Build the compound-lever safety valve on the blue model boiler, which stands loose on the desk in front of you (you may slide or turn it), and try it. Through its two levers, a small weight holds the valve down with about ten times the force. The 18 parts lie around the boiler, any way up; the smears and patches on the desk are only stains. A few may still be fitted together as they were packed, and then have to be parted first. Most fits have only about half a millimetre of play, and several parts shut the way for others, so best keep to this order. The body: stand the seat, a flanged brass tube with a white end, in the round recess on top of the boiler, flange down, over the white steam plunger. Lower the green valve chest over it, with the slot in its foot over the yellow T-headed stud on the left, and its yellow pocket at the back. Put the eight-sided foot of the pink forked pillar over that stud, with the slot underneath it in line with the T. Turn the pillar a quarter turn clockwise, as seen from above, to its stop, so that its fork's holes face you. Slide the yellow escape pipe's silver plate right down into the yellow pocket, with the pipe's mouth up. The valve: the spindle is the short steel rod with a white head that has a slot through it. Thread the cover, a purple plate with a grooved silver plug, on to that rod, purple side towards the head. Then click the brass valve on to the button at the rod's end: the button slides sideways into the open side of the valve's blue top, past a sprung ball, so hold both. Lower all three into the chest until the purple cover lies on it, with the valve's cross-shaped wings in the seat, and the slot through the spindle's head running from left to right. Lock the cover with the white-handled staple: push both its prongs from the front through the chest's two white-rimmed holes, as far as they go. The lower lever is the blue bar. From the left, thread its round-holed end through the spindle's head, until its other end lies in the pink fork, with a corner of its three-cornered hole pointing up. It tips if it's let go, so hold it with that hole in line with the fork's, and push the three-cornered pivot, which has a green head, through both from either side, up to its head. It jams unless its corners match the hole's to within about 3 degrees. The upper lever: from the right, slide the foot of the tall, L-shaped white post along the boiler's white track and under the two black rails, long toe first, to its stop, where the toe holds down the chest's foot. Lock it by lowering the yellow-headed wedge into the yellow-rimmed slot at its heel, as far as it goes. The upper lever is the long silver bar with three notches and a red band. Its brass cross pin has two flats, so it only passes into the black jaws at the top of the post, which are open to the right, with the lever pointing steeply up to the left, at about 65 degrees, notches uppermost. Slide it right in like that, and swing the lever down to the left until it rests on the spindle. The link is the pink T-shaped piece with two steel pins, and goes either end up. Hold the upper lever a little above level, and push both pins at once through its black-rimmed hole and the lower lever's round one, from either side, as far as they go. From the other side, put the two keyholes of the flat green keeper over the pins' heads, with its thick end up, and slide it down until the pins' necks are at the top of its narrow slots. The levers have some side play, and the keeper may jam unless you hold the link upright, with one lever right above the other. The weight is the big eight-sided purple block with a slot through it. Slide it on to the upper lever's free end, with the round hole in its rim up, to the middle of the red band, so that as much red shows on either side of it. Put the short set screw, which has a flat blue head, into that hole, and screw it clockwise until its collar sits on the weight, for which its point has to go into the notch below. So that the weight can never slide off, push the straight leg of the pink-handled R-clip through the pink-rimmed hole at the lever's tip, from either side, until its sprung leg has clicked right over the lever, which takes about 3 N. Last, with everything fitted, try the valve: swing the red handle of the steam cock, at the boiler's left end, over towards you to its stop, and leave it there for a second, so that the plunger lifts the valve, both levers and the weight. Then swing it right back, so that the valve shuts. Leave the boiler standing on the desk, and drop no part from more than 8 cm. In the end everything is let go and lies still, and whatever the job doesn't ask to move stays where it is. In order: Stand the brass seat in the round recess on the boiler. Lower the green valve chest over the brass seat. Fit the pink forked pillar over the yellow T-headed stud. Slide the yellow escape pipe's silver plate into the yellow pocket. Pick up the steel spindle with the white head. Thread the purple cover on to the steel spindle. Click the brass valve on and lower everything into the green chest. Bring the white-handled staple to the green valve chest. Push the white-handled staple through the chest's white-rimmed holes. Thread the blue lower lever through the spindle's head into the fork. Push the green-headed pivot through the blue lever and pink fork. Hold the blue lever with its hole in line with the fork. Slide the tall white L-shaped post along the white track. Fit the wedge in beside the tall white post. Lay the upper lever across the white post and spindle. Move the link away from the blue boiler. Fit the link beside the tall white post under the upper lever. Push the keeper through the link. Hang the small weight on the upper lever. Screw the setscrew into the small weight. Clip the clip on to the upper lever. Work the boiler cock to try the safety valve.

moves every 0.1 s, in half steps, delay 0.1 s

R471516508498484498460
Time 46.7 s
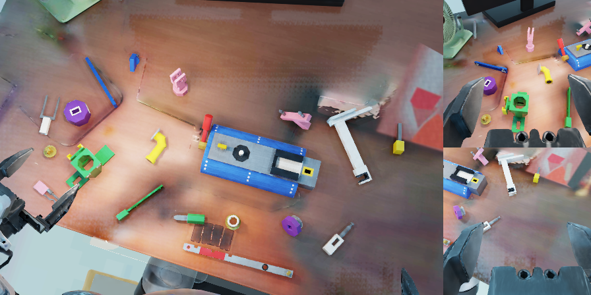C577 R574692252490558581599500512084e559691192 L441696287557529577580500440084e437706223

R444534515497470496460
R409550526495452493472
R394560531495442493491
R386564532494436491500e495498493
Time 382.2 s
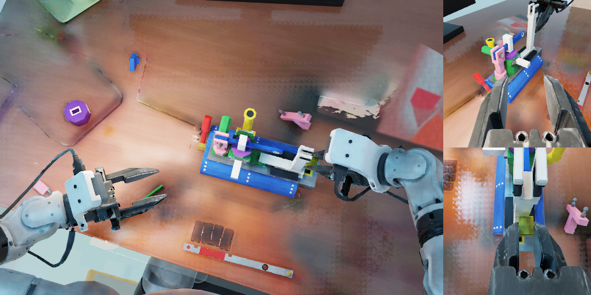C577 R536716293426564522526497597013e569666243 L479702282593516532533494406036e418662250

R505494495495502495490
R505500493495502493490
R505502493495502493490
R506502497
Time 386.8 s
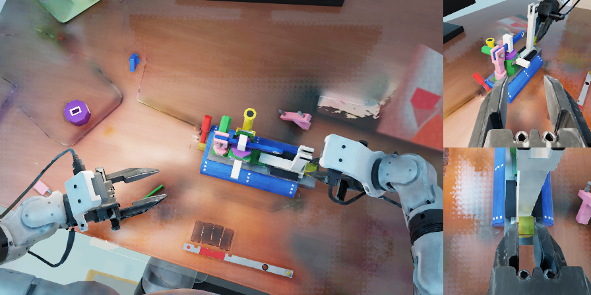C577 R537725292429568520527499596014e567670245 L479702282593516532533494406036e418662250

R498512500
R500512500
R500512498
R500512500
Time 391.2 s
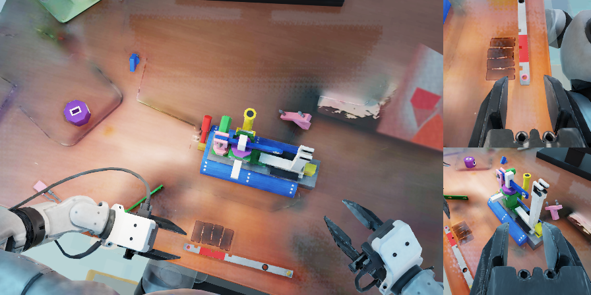C577 R541695272441534573577499563033e573648208 L485734260586546478475499403036e423679257

L508504498
L514506497
L518508497
L516508497
L516506497
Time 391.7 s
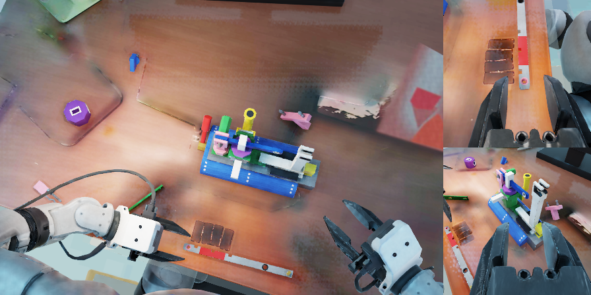C577 R541695272440534573577500563033e573648208 L487735260586546477475499403036e423680257

L514506497
L512504498
L512504498
L512504498
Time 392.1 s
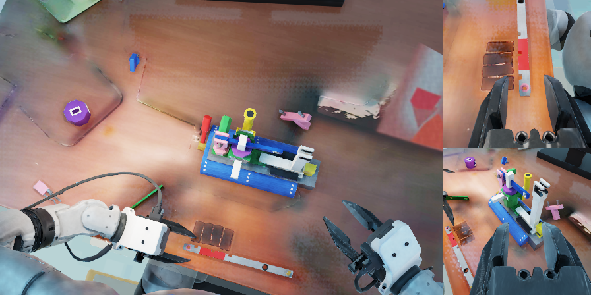C577 R540695272440534573577500563033e573648208 L489737259586546478475499403036e424682258

L512502498
L512502498
L512502498
L510502498
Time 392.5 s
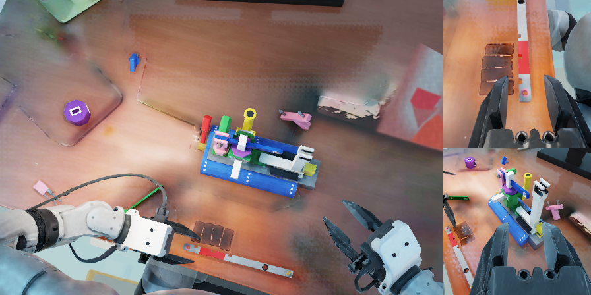C577 R540695272440534573577500563033e573648208 L491737259586546478475499403036e425683258

L510502498
L510504498
L512504498
L512504498
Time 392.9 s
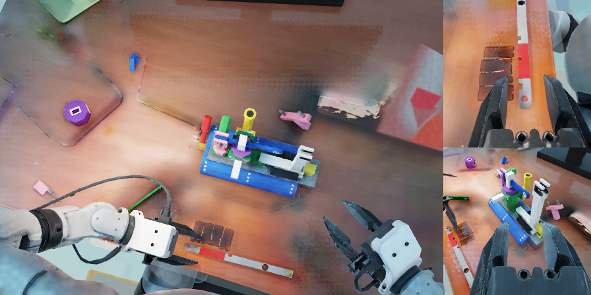C577 R540695272440534573577500563033e573648208 L492738258586546478475499403036e425684258

L508504498
L506502499500500500465
L502500500500500500465
L502500500500500500479
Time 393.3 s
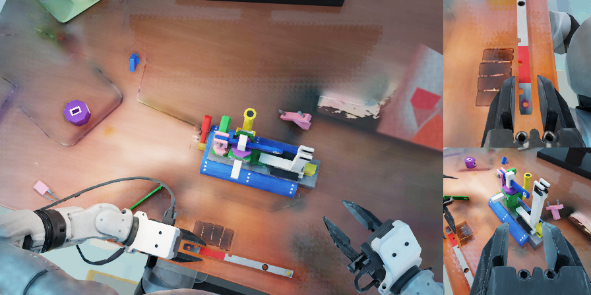C577 R540695272440534573577500563033e573648208 L494739258586546478475499403022e426685258

L502498500500500500490
L500500500500500500490
L500500500500502500490
L500500500
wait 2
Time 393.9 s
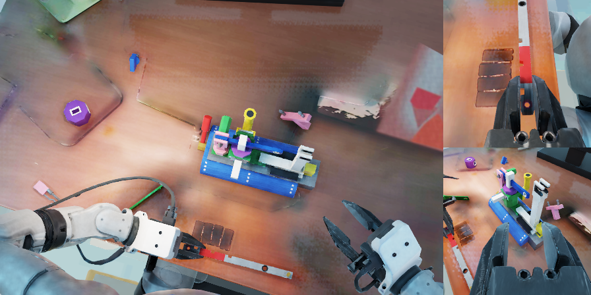C577 R540695272440534573577500563033e573648208 L494739258586546477475499403012e426685259

hold
L502484502
L500468500
L502456498
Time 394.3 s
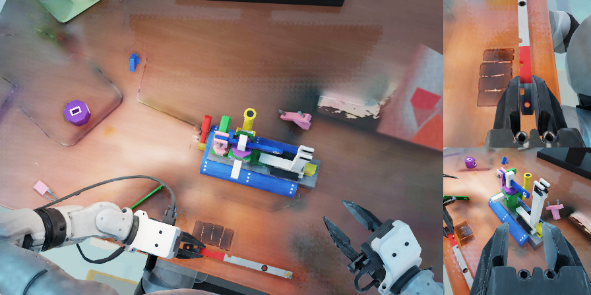C577 R540695272440534573577500563033e573648208 L494738258585547477474499403012e426684259

L505452495
L507468497
L506482499
L506492501
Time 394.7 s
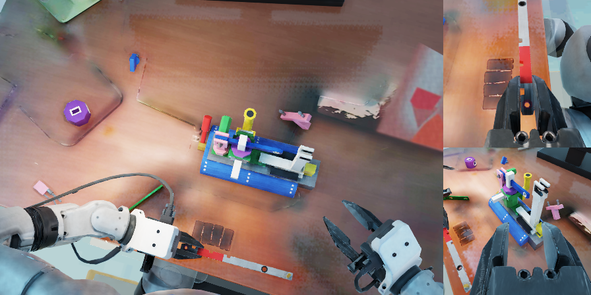C577 R540695272440534573577500563033e573648208 L493732258585547477474499403012e424680259

L504492501
L504492501
L504492501
L503494504
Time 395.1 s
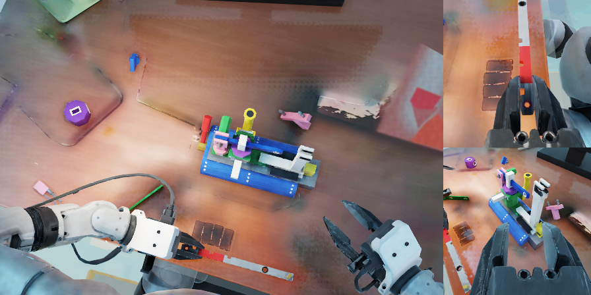C577 R540695272440534573577500563033e573648208 L494732257585547477474499403012e424679259

L503494504
L503494504
L502494502
L502494502
L502496502
L502496502
L502496502
L502496502
L502496502
L502496502
L502496502
L502496502
L500496502
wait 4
R502502508500496482485 L469482510
R501504518501492463485 L438464518
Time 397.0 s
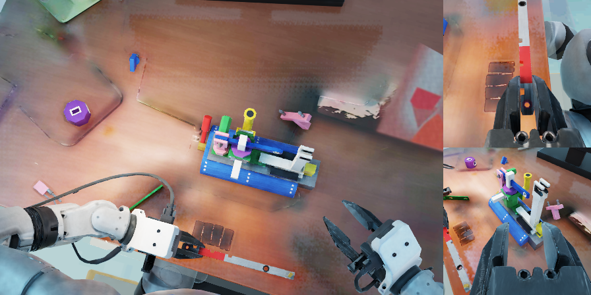C577 R540695272441534573578500563030e573648208 L493731258585546477475499403012e423678258

R501506528503488440492 L430438546514504499490
R504508532503486430500 L440418567526510497490
R508508531505486424500 L460406587538514499490
R510510533509486423500 L474404597545516499490
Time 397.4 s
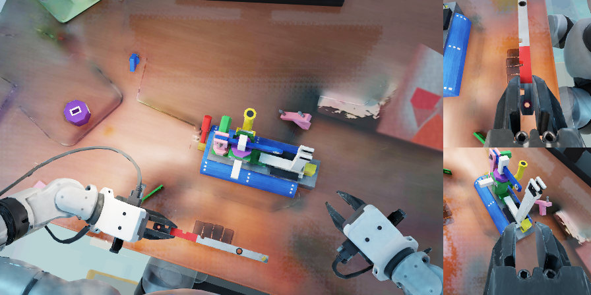C577 R540695276448548570571479567019e572646208 L483722265585549479472506404012e420669256

R508508533516486424500 L492406605555518499490
R511506535520484425500 L497408611561520500490
R513502534524484426500 L507412611567522501490
R514498538529482427500 L513416609571522500490
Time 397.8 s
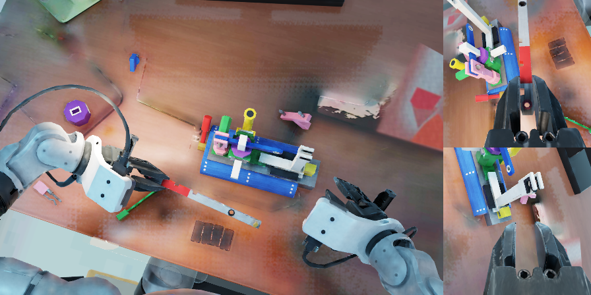C577 R541698281465563569547448571019e573647213 L481705282583554484460536416012e421663257

R514494538533480428500 L520424604576522502490
R514492540535478430500 L524428601576520502490e539524554
R514492538538474432500 L531436594576520502490e545524554
R512490538538472434500e503532528 L536438591577518499490
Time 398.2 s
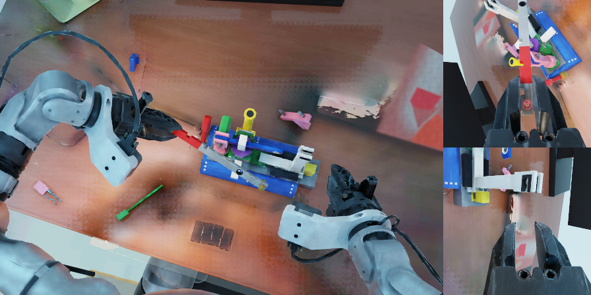C577 R541699286481563576512425565019e575650221 L486692299581558493448566446012e426665266

R509488537540468435500e502530520 L542444581579518499490
R505482538543466439500 L550456570577520499490
R504478542545462440500 L562474555575520500490
R503488536540460441500 L574486545575520500490
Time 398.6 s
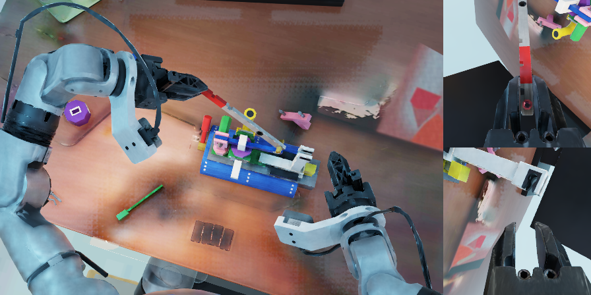C577 R542699291487552584472417547019e575655226 L495683312582557508444582490012e437667275

R498490533538456442500 L596508534569520499490
R496492531538454444500 L612520529563516500490
R496494529536450446500 L604530531541508500490
R496494529534448446500 L587532536522498498490e572522514
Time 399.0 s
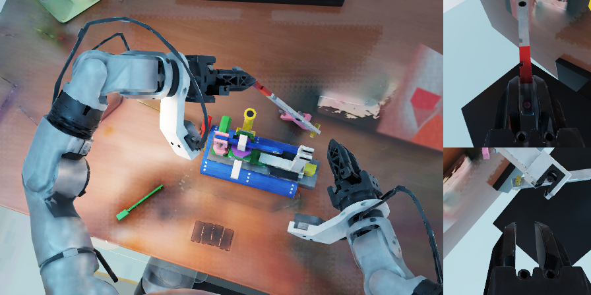C577 R543699298480537591434427515019e575657228 L514687317584551517446577534012e448672280

R495494527532446447500 L549518531508494498490e549510509
R495496527530446447500 L517500523506494497490
R497498527529444450500 L499490516504494497490
R499498527525444450500e494508522 L503484507
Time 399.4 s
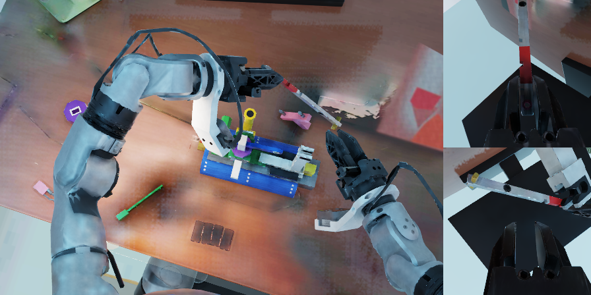C577 R543699302463530588417446484019e574657230 L522692320583551520445574538012e456674282

R501498526523444449500e493508526 L503484506
R501494528523444449500 L503486506
R504492530521442449500 L505486505
R506494529519442449500 L505486505
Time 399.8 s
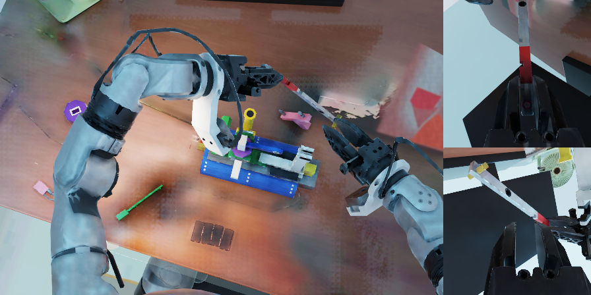C577 R541700306440533573420477445019e572659236 L522692320584551521445574538012e456674282

R512496528514446448500 L503486506
R513498526512446447500 L505486505
R517496525511452453500 L505486505
R515494524510458459500 L505486505
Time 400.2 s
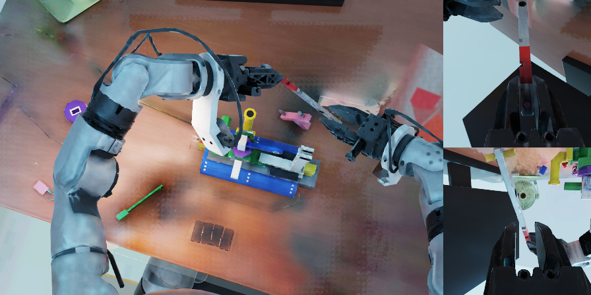C577 R540702309428547551443501418019e568660245 L522692320584551521445574538012e456674282

R520488519511478473500 L505486503
R515484513509492484500 L505486503
R512482508507500493500 L505486503
R508484509505500495500 L505486505
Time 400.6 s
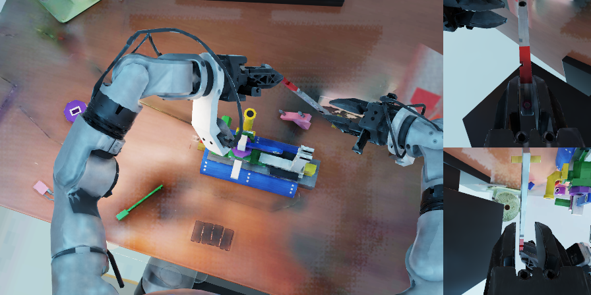C577 R541702311428555542455510411019e563662250 L522692320583551521445574538012e456674282

R505486507 L505486505
R506486509506502497500 L505486505
R505486507 L505486503
R506486509 L505486503
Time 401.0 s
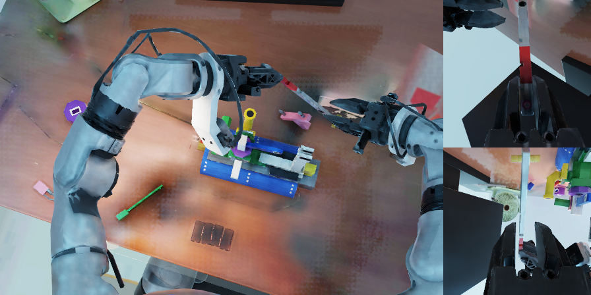C577 R541702311428555542456510411019e563662250 L522692320583551521445574538012e456674282

R506486509 L505486503
R506486509505500495500 L505488503
R506488509 L505488503
R506486509 L505488503
R504486509 L504488501
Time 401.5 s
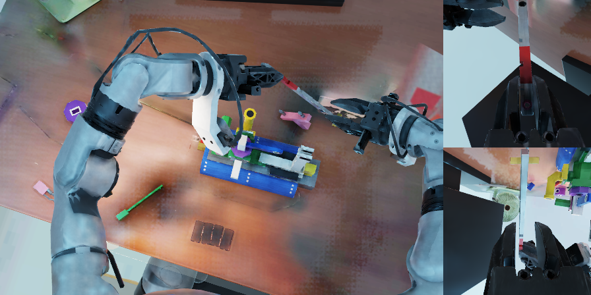C577 R542702311428555542455510411019e564662250 L522692320584550521445575538012e456674282

R503486507 L504488501
R503486507 L504488501
R503486507 L504490501
R503486507 L504490501
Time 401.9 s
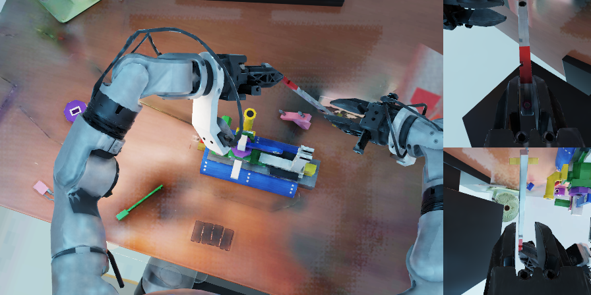C577 R542702311428555542456510411019e564662250 L522692320584550521445575538012e456674282

R506486509 L504488501
R504484509 L504490501
R506484509 L502490502
R503486507 L504490501
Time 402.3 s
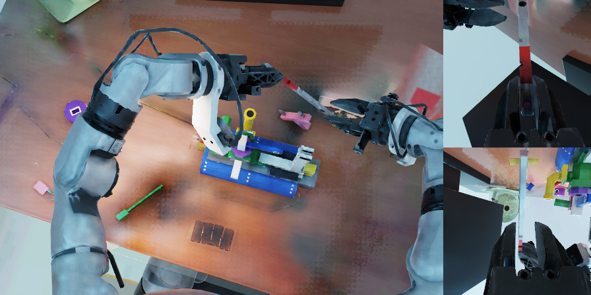C577 R542702311428555542456510411019e564662250 L522692320584550522445575538012e456674282

R503486507 L504490501
R506486509 L504490501
R506486509 L502490502
R508484509 L504490501
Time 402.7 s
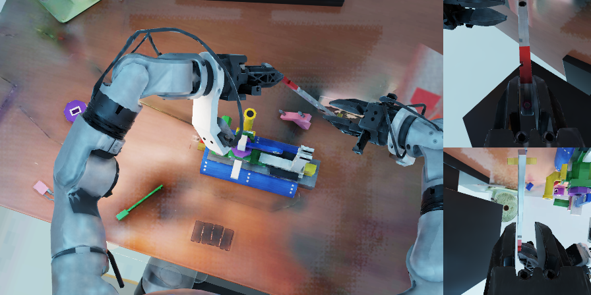C577 R541702311428555542456510411019e564662250 L522691320584550522445575538012e456674282

R506486509 L504492501
R506486509 L502492502
R506486509 L502492502
R500490512 L502492502
R497494515 L502492502
R493500516 L502492502
R492502514 L502492502
R494504511 L502494502
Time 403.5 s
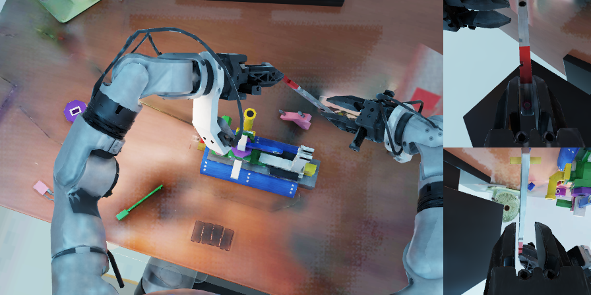C577 R540703312428555542456511411019e563663251 L522691320584550522446575538012e456674282

R496504509 L502496500
R496502509
R496500509
R496500509
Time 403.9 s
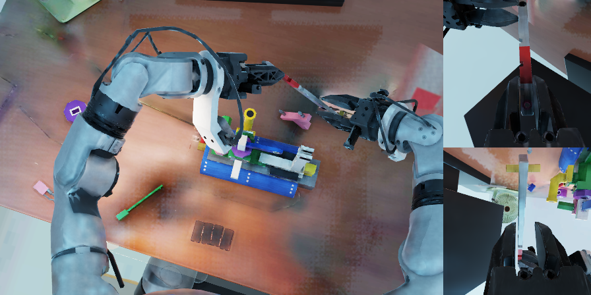C577 R539704313428555543456512411019e562663252 L523690321584549522446575538012e456674282

R498500509
R498502509
R498500509
R498500509
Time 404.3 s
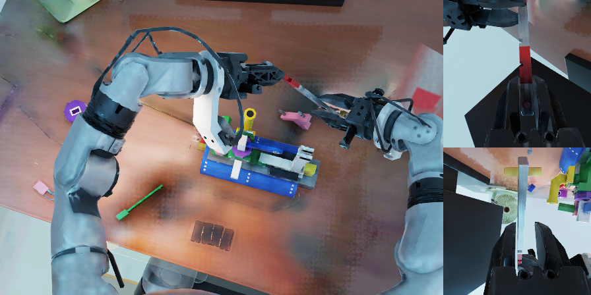C577 R537705314428555543456512411019e561664253 L523690321584549522446575538012e456674282

R500498508
R498500509
R498500509
R496500509
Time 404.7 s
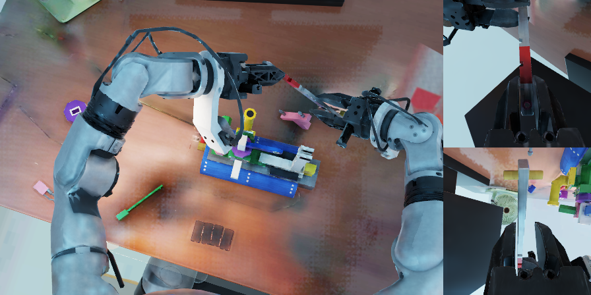C577 R537706314428555543456512411019e560665253 L523690321584549522446575538012e456674282

R498500511
R498498511
R502496508504502497481
R503494506502502500481
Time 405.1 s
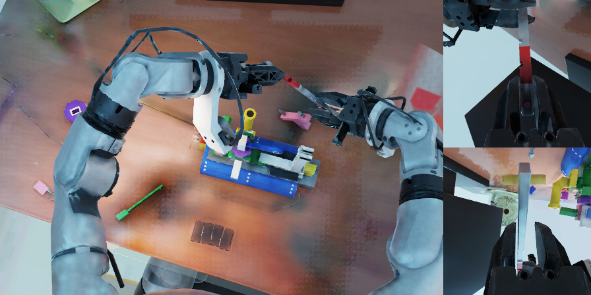C577 R536707315429556543456512411013e559666254 L523690320584549522446575538012e456674282

R498496502502500500493
R498494502502498500495
R498494502502498500495
R498494502502498500495
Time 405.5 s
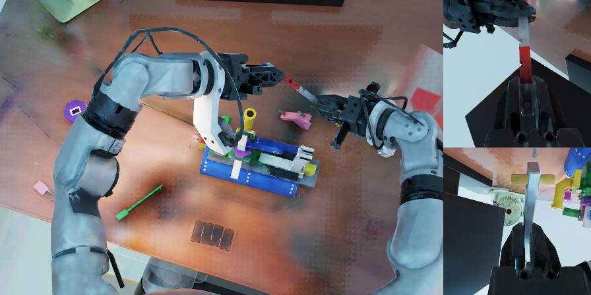C577 R536707316429555544455513412006e559666254 L523690320584549521446575538012e456674282

R498494502
R498494502
R498494502
R498494500
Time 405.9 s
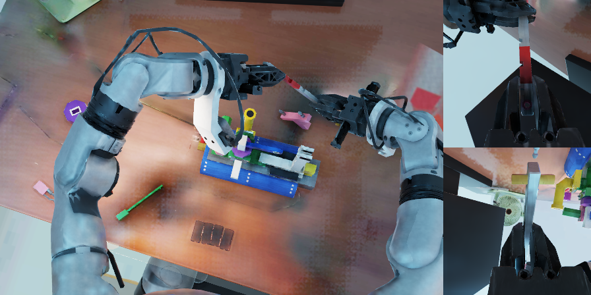C577 R536707316429556544455513412006e559666254 L523690320584549522446575538012e456674282

R498494500
R498496500
R498494500
R498494502
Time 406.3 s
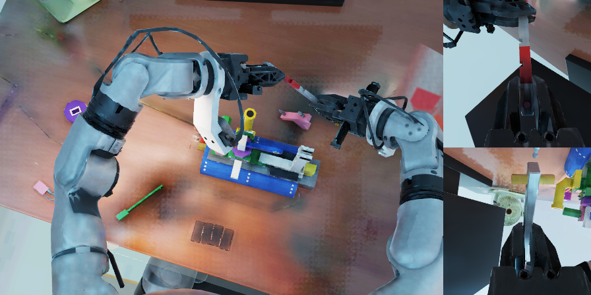C577 R536707316429555544455513412006e559666254 L523690320584549521446575538012e456674282

R498496500
R498494502
R498494500
R498494500
R498494500
R498494500
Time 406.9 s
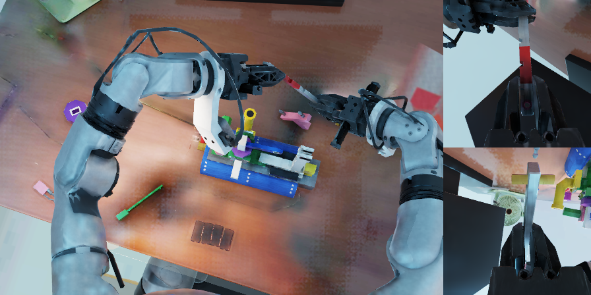C577 R536707316429555544455513412006e559666254 L523690320584549522446575538012e456674282

R498494500
R498494500
R498494500
R498494500
R498494502
R498496500
R500496502
R498496500
R500496500
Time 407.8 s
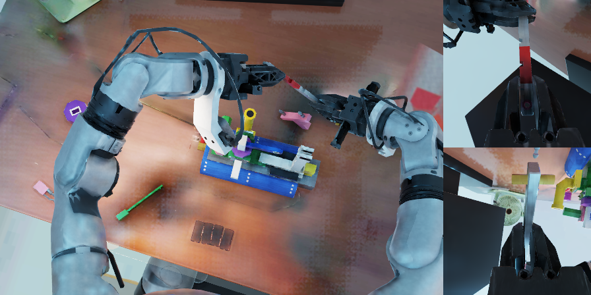C577 R536707316430555544455513412006e559666254 L523690320584549522446575538012e456674282

R498496500
R498496500
R498496500 L500500500500500500522
R498496500 L500500500500500500522
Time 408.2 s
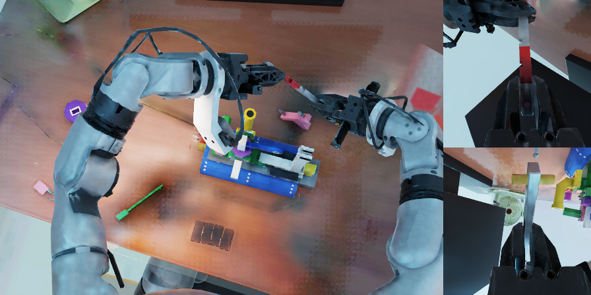C577 R536707316429555544455513412006e559666254 L523690321584549522446575538014e456674282

R500496502 L500500498500502502516
R503494506 L503502493
R503494506 L503502495
R503494506 L503500495
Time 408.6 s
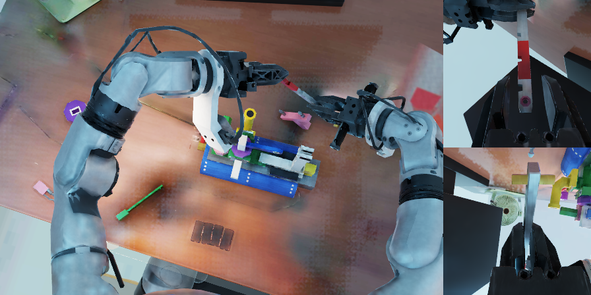C577 R535707315428555542456512411006e559666254 L522690321584549523446575538032e456674282

R503496506 L503500493
R503496506 L504500491
R503494506 L505500493
R503494506 L505500493
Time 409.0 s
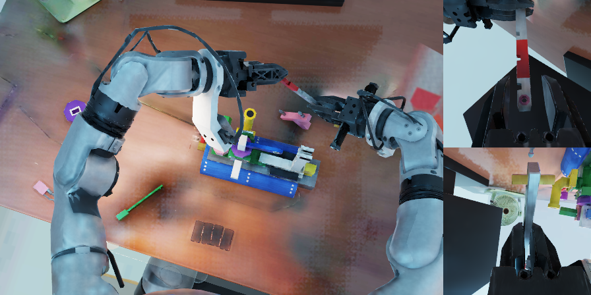C577 R535707315428555542457512411006e559666254 L522690322584549523445575538032e456674282

R503496506 L505500493
R503496506 L505500493
R503496506 L505500493
R503496506 L505500493
R503496506 L505500493
R503496506 L505500493
R503496506 L505500493
R503496506 L503500495
R503496506 L503500495
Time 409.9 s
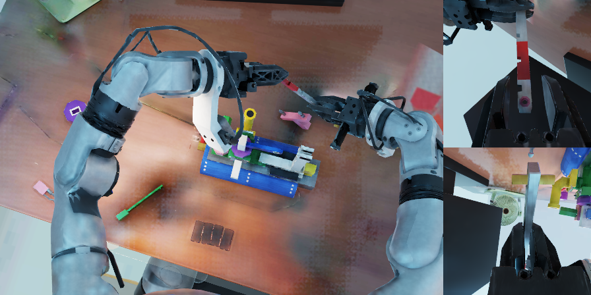C577 R535707315428555542457512411006e559666254 L522690321584550522446575538032e456674282

R503496506 L503500495
R503496506 L504498497
R503496506
R503496506
R501496504
R501496504
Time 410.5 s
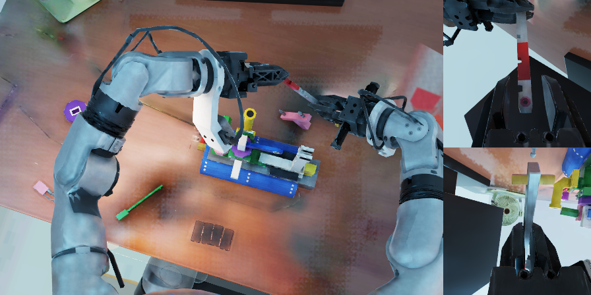C577 R536707315429556543456513411006e559666254 L523690321584550522446575538032e456674282

R501496504
R501496504
R501496504
R500496502
R501496504
R499496504
R501496504
R501496504
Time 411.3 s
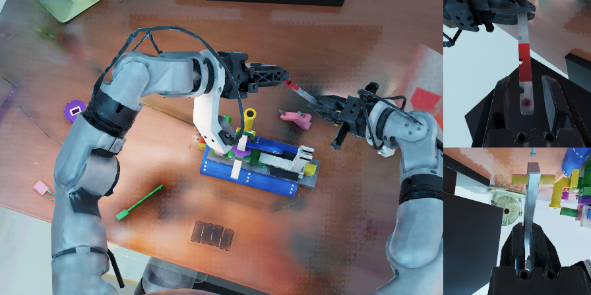C577 R535707315429555543456513411006e559666254 L523690321584550522446575538032e456674282

R501496504
R503496504
R503496504
R497464484502496510495 L480490494
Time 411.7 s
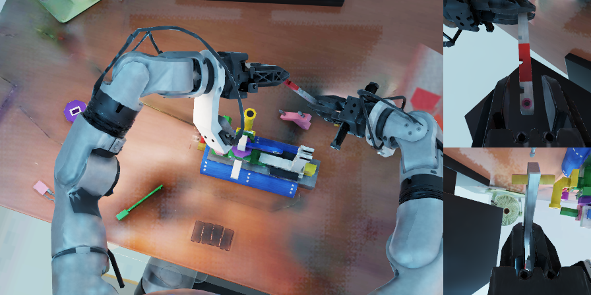C577 R535707315429555543456512411006e559666254 L523690321584550522446575538032e456674282

R493430465502490522495 L459478490
R480406430504482542494 L443476479487496494500
R464398409507474558495 L434492476474488493500
R465426405510470559495 L435510472455478486500
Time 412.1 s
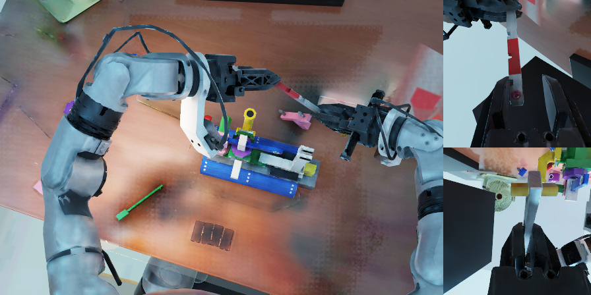C577 R535699309422548539459508409006e564661249 L519686317586547519450577539033e452674281

R464454411511470557494 L443518466441472481500
R476472452511482537494 L455516456434472474500
R488478482507494517495 L464504450434474466500
R496484503505500505494 L462504452435474468500
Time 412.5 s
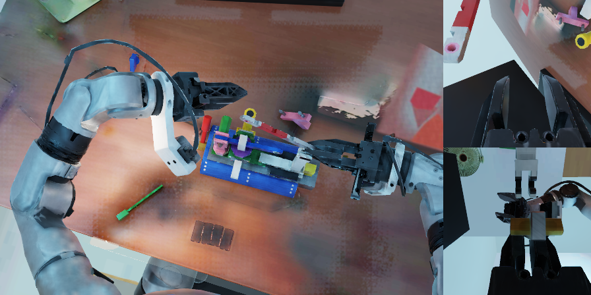C577 R531691293406520527473499404006e570663241 L507691311588544517455590498033e439681273

R498488502 L461506455435474470500
R499490504 L461506455435474470500
R499490504 L461508457435474470500e456520433
R499490506 L461504457435472470500e458514431
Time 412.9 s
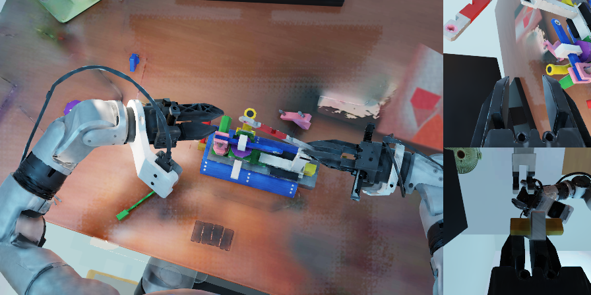C577 R530691293405519526473499404006e570663241 L500694302592535516475585454033e429685262

R499490504 L459506459435472470500
R499492504 L459506457437474471500
R499492504 L459508459437474471500
R501492506 L459508457435474472500
